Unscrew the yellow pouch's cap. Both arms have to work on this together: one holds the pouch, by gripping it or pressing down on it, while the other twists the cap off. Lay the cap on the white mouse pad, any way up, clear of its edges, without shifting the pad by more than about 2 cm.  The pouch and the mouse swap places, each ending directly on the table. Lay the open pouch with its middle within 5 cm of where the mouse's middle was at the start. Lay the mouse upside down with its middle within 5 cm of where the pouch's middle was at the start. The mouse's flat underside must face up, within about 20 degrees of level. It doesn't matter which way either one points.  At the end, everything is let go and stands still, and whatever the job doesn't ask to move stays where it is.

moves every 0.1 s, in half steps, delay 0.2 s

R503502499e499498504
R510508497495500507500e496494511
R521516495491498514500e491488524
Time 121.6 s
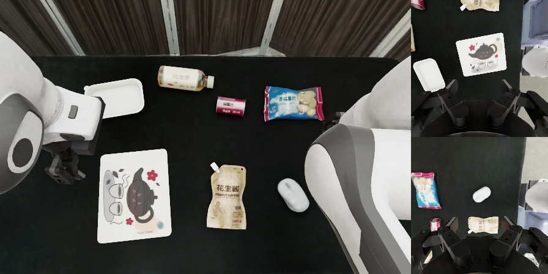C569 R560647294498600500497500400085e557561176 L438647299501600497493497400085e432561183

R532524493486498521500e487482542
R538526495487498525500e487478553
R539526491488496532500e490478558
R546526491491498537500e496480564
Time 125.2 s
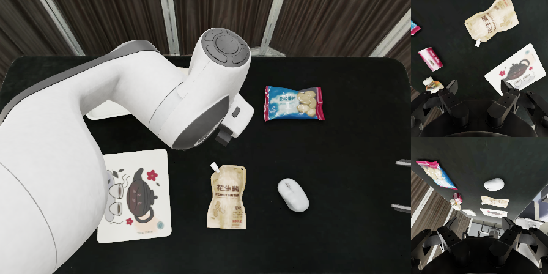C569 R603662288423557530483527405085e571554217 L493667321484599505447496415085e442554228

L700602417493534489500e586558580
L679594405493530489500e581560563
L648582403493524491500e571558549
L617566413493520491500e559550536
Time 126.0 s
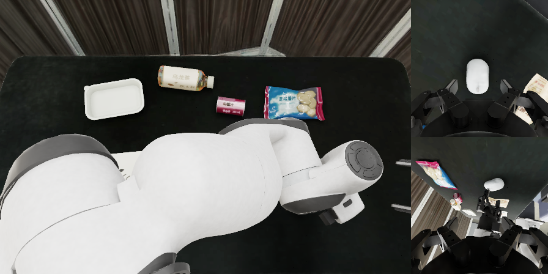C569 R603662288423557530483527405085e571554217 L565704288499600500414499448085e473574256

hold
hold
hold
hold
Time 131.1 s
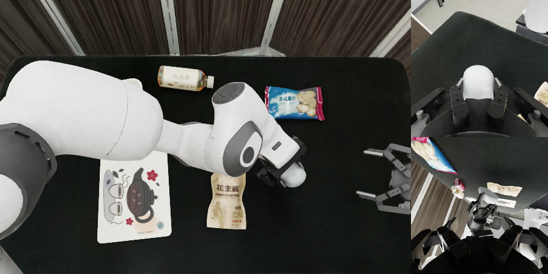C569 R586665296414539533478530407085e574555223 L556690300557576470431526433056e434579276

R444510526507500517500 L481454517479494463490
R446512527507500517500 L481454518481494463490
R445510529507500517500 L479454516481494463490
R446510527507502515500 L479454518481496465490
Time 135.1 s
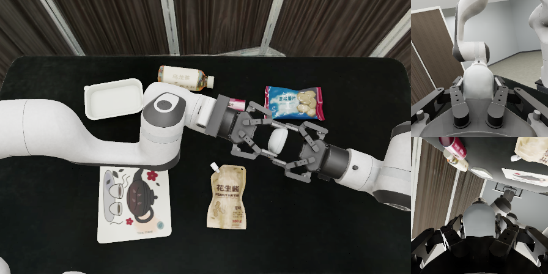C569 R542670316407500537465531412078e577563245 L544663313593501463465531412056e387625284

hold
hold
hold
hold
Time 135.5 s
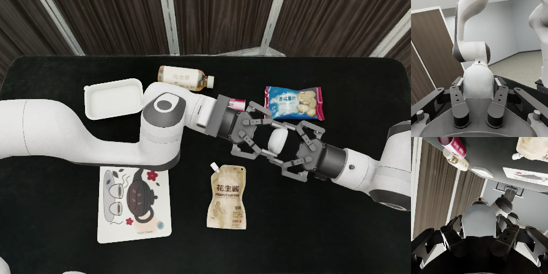C569 R541670317407500537464531412078e577563246 L544663313593501463465531412056e387625284

R500500500502500501460
R498500499502500501460
R500500500500500500460
R500502500500500500460
R500502500500500500460
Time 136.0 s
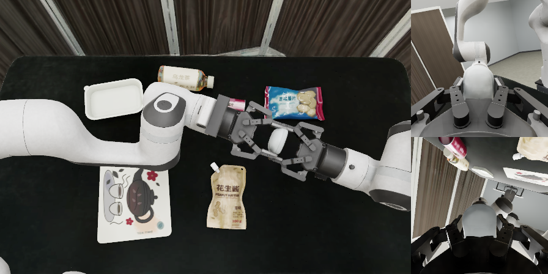C569 R541670317407500537464532412062e577563246 L544663313593501463465531412056e387625284

R500502500500500500460
R500502500500500500460
hold
L500500500500500500522
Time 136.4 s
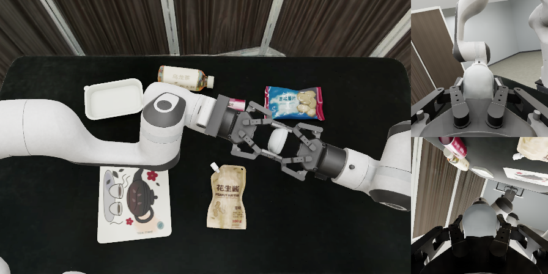C569 R541670317407500537464532412059e577563246 L544663313593501463465531412056e387625284

L500500500500500500522
L500500500500500500522
L499500502500498500516
R510496495 L487502506500498500507
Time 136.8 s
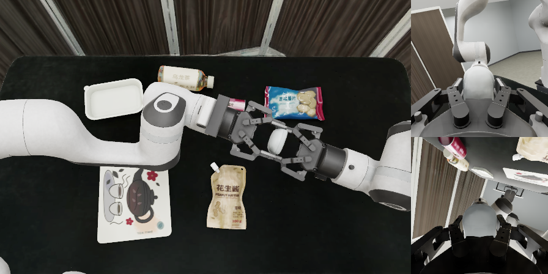C569 R541670317407500537464531412059e577563246 L544663313593501463465531412067e387625284

R520496490 L478502509
R537500481497500497490 L460506511502502505500
R544504478495502492490 L454514511507504511500
R533510478485504482490 L458526504513504524500
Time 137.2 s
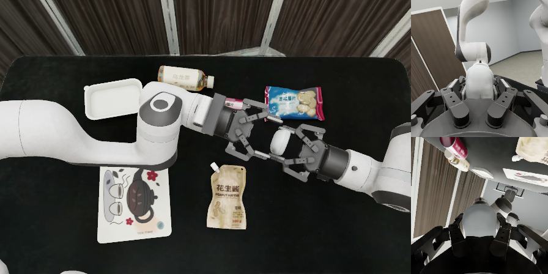C569 R544670316407500538464531412059e577563245 L541663314593501464466532411078e386624282

R518516481479508475490 L468534499516504531500
R507518481477510470490 L477540492519506537500
R509518482477510470490 L478538496517506536500
R512520483477512470490 L475540497517504536500
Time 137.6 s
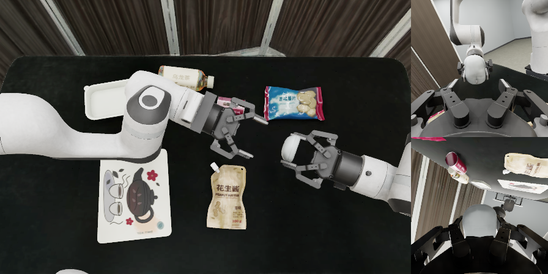C569 R550674312410517541464527411059e574559237 L533669315591520463458534416078e385611278

R512522483477510470490 L474542497519504537500e544414480
R511522481475510470490 L474542497519504537500e551416476
R511522481474510471490 L475540497519506537500
R513520481477510470490 L475540499519506537500
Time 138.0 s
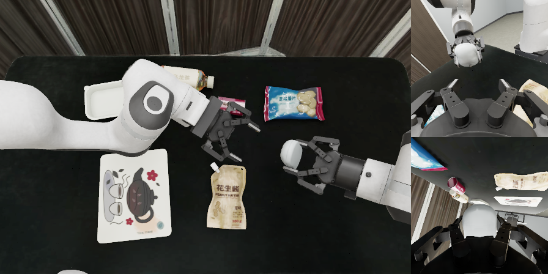C569 R553678309420542543462519410059e565554224 L527677315581547464447532422078e393594275

R513522481477510470490 L473542499519504537500
R515522482477512470490 L473540499519504537500
R513520481477510470490 L474540497519504537500
R514520479475510470490 L475540499519504537500
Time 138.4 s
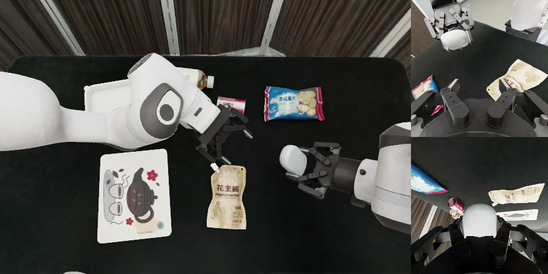C569 R556683306434564540458512410059e558553214 L522684314564571470436527428078e406579269

R516520480475512470490 L472540501519504535500
R515520482477512470490 L473540499519504535500
R516522480477510470490 L472540501519504537500
R518520481475510470490 L474540501521504537500
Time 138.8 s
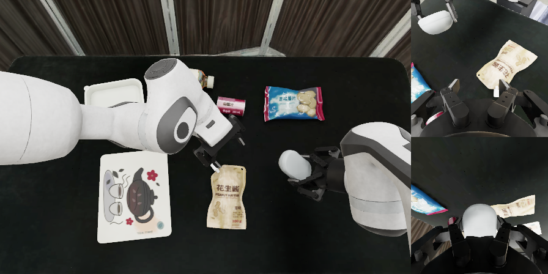C569 R559686303450581533453507412059e553553209 L517691314545586477428520433078e419569263

R519518482476510468490 L476538502519504535500
R513510488486506480490 L485524501511502521500
R512510490489506483490 L484522503510502519500
R514510490486508484490 L481522506512502519500
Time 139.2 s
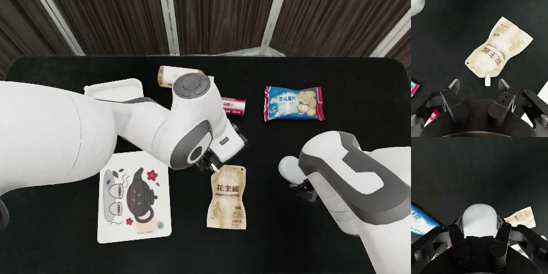C569 R562691299472594520448502415059e549554208 L511699313520597489422509438078e434564257

R513514488484506479490 L483524500513502522500
R506508494491504488490 L497514497508502513500
R512508496492506487490 L492510504505500508500
R513510492488506485490 L489508507504500508500
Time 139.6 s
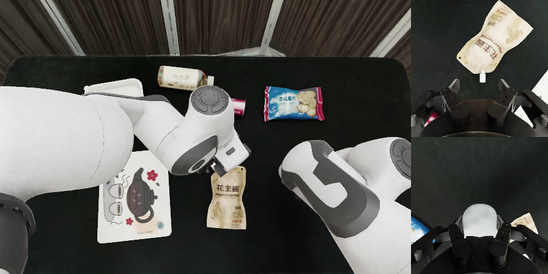C569 R563693297483598512445501417059e546554209 L508703313507600496420503440078e439564257

R512512491487504483490 L491510501505502510500
R508508495490504486490 L498508499505502508500
R513508492490506486490e478504513 L499506502502500505500
R511508493488506485490e477504515 L499502504
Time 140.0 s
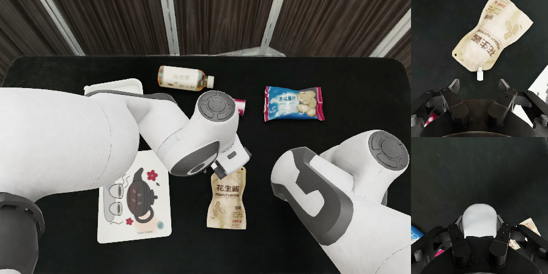C569 R565695295492600506442500419059e544554211 L506705313501600499420501440078e441564257

R508504496493502491490 L499502504
R504500499 L502502501
hold
hold
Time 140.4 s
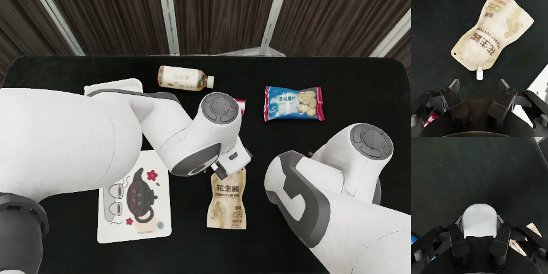C569 R566696294500600500440500420059e541555213 L506705313500600500420500440078e442564257

hold
hold
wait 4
L497516503502500501460
L493530502502498501460
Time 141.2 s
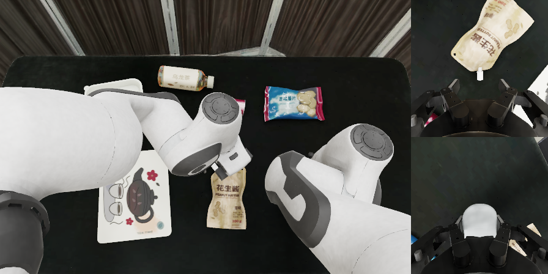C569 R566696294500600500440500420059e541555213 L506706313500600500420500440078e442564258

L496528501501498498462
L499522502501500498471
L499516504500500500480
L500522500500500500489
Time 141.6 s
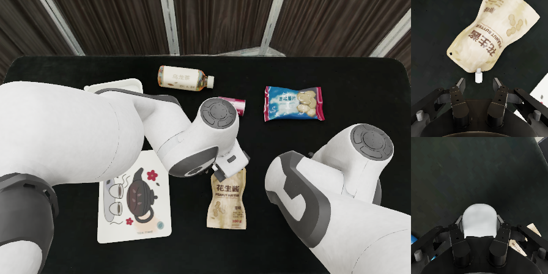C569 R566696294500600500440500420059e541555213 L505710313500600500420500440052e442567261

L502522501
L499510504
L501506503
L502510501
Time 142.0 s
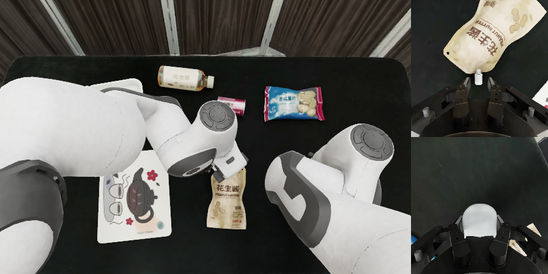C569 R566696294500600500440500420059e541555213 L505714313500600500420500440036e442569264

L501516498
L502516501
L501508503
hold
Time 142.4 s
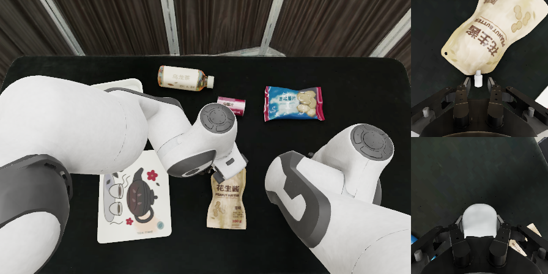C569 R566696294500600500440500420059e541555213 L505717313500600500420500440036e443570265

hold
hold
hold
L500500500500500500464
L500500500500500500464
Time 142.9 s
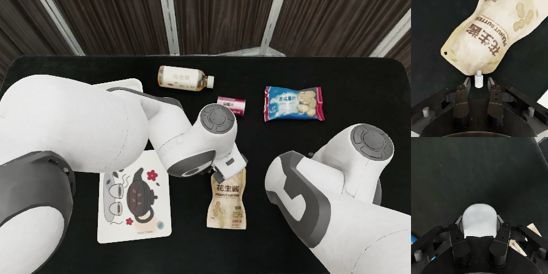C569 R566696294500600500440500420059e541555213 L505717314500600500420500440036e443570266

L498500499500500500468
L500500500500500500477
L500500500500500500485
L500500500500500500485
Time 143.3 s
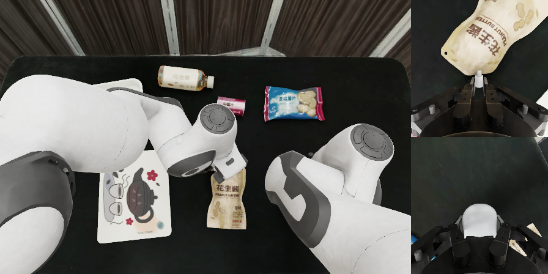C569 R566696294500600500440500420059e541555213 L505717314500600500420500440015e443570266

L500488500500500500485
L500476500
L494452500500498500490
L486440497500496500490
R487502500 L467444498503490497490
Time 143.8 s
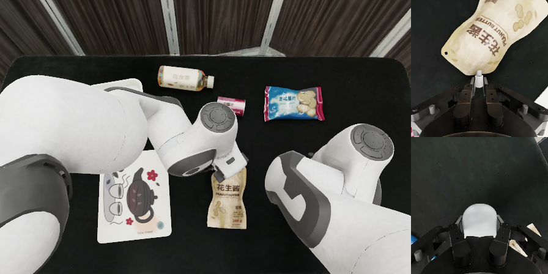C569 R566696294500600500440500420059e541555213 L505715314500600500420500440015e443569264

R475506497 L454456498504486495490
R453512496 L442464500506484496490
R438516495 L442464500506484496490
R430520494 L446460502506484496490
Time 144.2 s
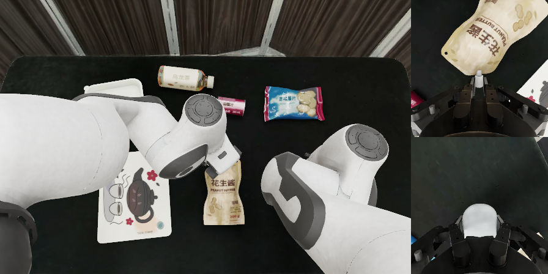C569 R563697294500600500440500420059e541555213 L498705315502600503426503433015e440562253

R432520494 L445462499506484496490
R436518494 L442464500506484496490
R434518495e492502510 L444464501506484496490
R432518494 L445464499506484496490
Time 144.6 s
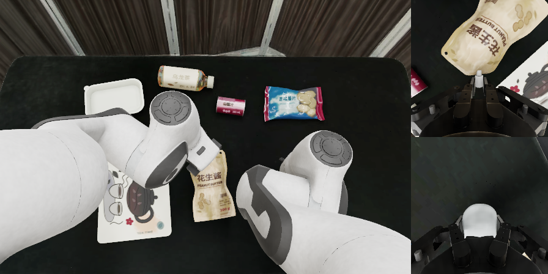C569 R550701292500600500440500420059e540555213 L486697316504600508435508425015e442557239

R431518496 L444464501506484496490
R435518498 L442464500506484496490
R434520495 L442464500504484495490
R434518495 L444464501504484495490
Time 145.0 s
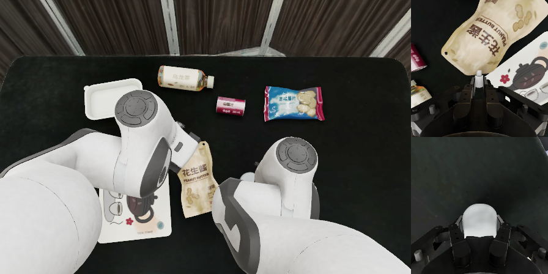C569 R536704290500600500440500420059e539556215 L475690316505599513445514417015e447555224

R434518495 L444464501506484496490
R443520499 L446464502506484496490
R458524500 L449468499506484496490e494502457
R477514500 L468478499503490497490e492500474
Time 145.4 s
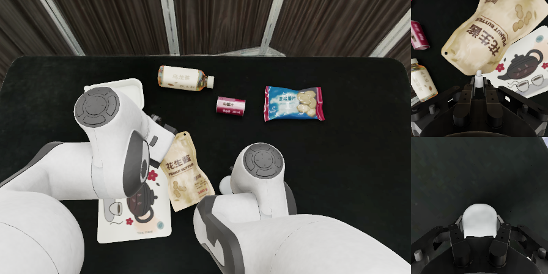C569 R523708289501600500440500420059e541556222 L463683318506598517457518412015e448555214

R489504502 L490492498
R491502501e522500515
R493512502e552508544 L489490500501496498490
R495520502 L476484502503492499490
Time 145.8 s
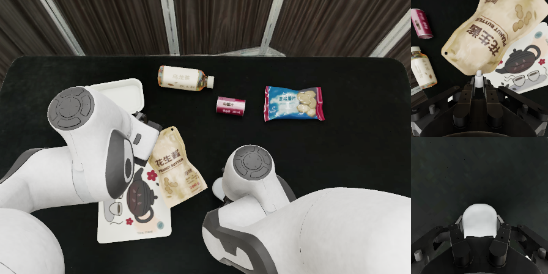C569 R520710289500600500440500420059e550556231 L457679318507598520462521410015e447555208

R497522501 L470482500503492499490
R497516503 L480486497501494498490
R492508504 L485490499
R494508500 L491492501501498498490
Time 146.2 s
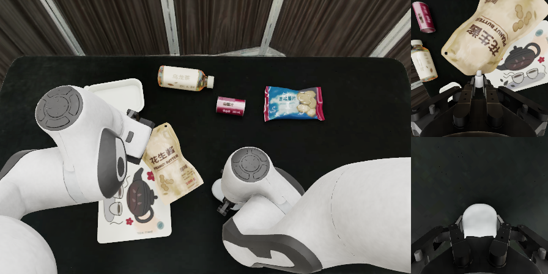C569 R519713289500600500440500420059e558558239 L453677318506597522467522408015e448555206

R497508501 L491492501
R499510502 L489490500503496499490
R494510500 L485488499
R494512500 L486490497503496499490
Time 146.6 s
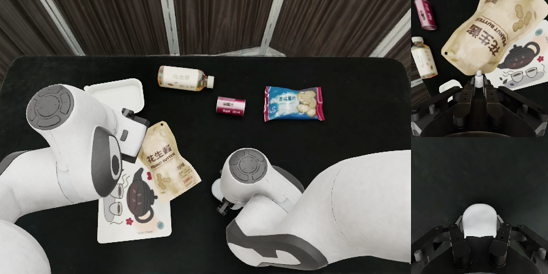C569 R519715289500600500440500420059e559559242 L451676318507597522469523408015e448555205

R496506501 L494496498
R497504501
hold
hold
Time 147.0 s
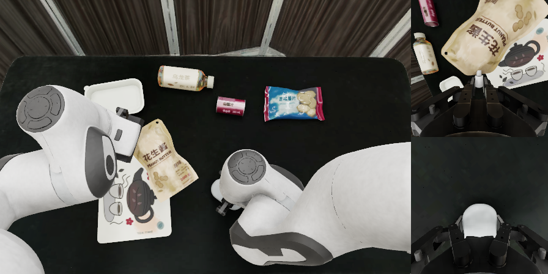C569 R519716289500600500440500420059e559560244 L449674318507597524471524407015e448556203

hold
R496502499
hold
hold
hold
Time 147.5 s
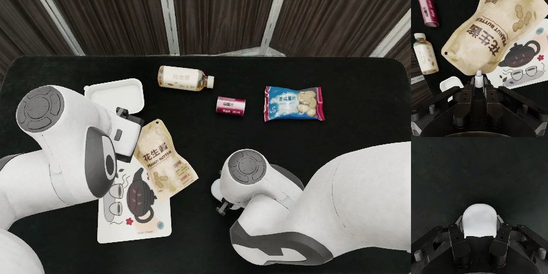C569 R519716289500600500440500420059e559560244 L449674318507597524471525407015e448556203

hold
hold
R499502497500500500515
R499502497500500500515
R499502497500502500515
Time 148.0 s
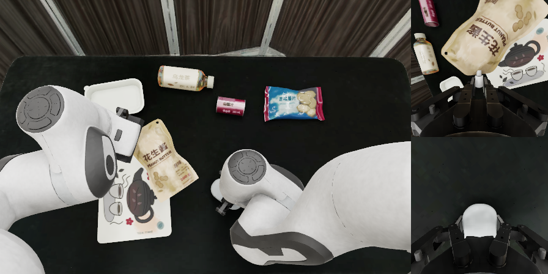C569 R519716289500600500440500420059e559560244 L449674318507597524471525408015e448556203

R500500500500502500510
R501486503
R501474503
R504454501500500500500
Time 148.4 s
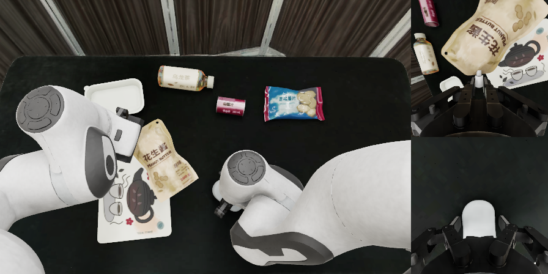C569 R518716289500600500439500421074e559560243 L449674318507597524471525408015e448556203

R503442499497500501500
R492444505489500513500e566490458
R479442511481500523500e627504495
R456438520476502538500e690520535
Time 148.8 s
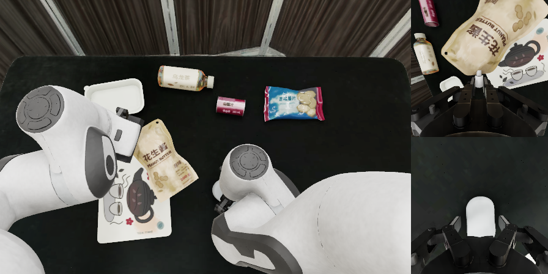C569 R519710290500600500439500421074e553556234 L449674318507597524471525408015e448556203

R449434530470504549500e739536569
R440432538465504555500e773552591
R430428541461504560500e799570608
R427430542460506562500e821590623
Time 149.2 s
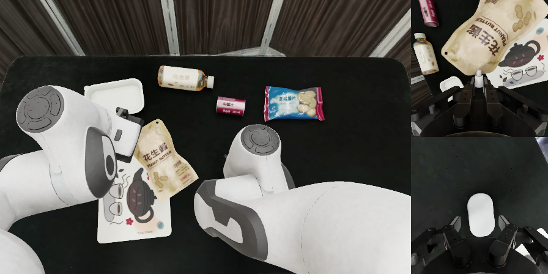C569 R518705292491599490438487423074e549555229 L449674318507597524471525408015e448556203

R443438552467504556500e843610633
R468466531474504537500e857628629
R439450529468504548500e864648628
R436418564469508557500e867666620
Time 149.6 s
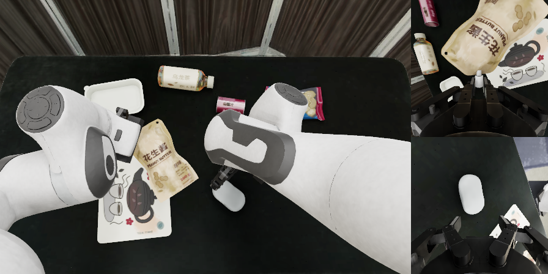C569 R510698297466590472443456430074e557558236 L449674318507597524471525408015e448556203

R441396587471512564500e845678599
R459394589487512553500e761648548
R469400580488512545500e666620522
R476434549481508534500e578584524
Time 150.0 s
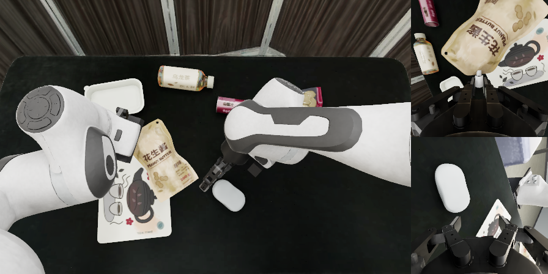C569 R501695299447573456454432443074e587572254 L449674318507597524471525407015e448556203

R463472519475500527500
R456472527477500528500
R471462534478502532500
R480464531478504532500
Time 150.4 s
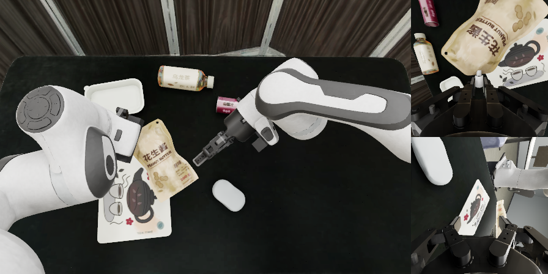C569 R495683308429551451471415456074e608592260 L449674318507597524471525407015e448556203

R473466527478504530500
R467464526479502529500
R460474515484502522500
R460486500488502517500
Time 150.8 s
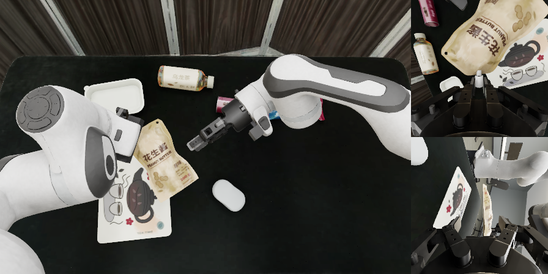C569 R489676314419525447490405471074e611606267 L449674318507597524471525407015e448556203

R451496478495502507500e482498515
R450500473e479484511
R465502479
R474498484
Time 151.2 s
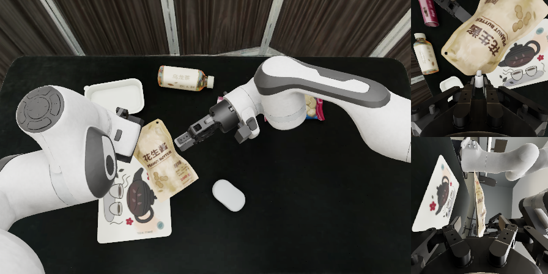C569 R480674313417513446499402479074e610613271 L449674318507597524471525407015e448556203

R481500489
R478500485
R476498489
R483496494
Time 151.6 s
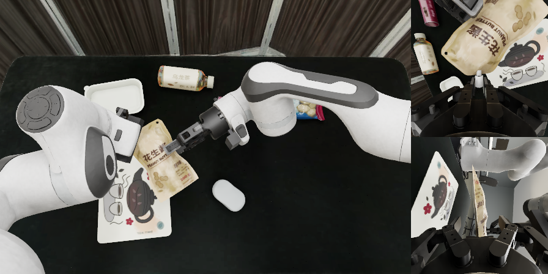C569 R475675309417513446498402479074e607611273 L449674318507597524471525407015e448556203

R492496497
R493498495
R489496494
R486498493
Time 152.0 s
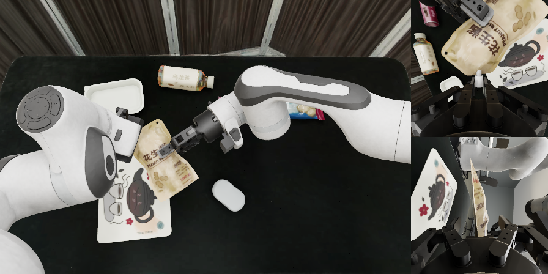C569 R472676307417514446498402478074e606611274 L449674318507597524471525407015e448556203

R485498495
R492496499
R497496501
R501494503
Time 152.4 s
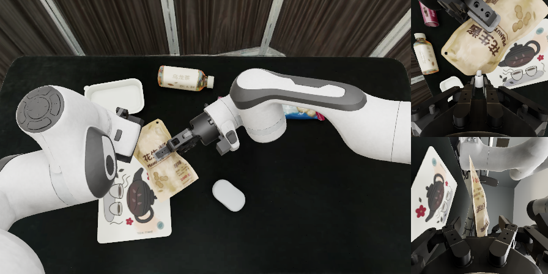C569 R469676306417514446498402478074e605612274 L449674318507597524471525407015e448556203

R502494501
R502494501
R500494500
R499494502
R499494502
R501496503
R501496503
R501496503
R499496502
R499496502
R500496500
R500496500
R500496500500500500460
R500496500500500500460
R499496502500500500460
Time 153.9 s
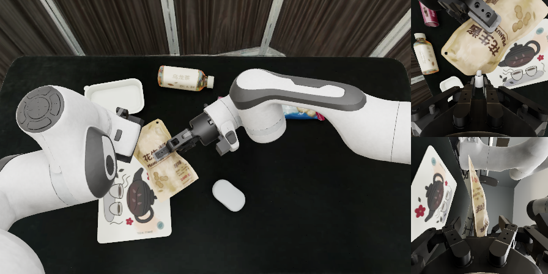C569 R469676306417513446498402478074e605612274 L449674318507597524471525408015e448556203

R499496502502500501460
R500496500502500501460
R500496500500500500460
R500498500500500500464
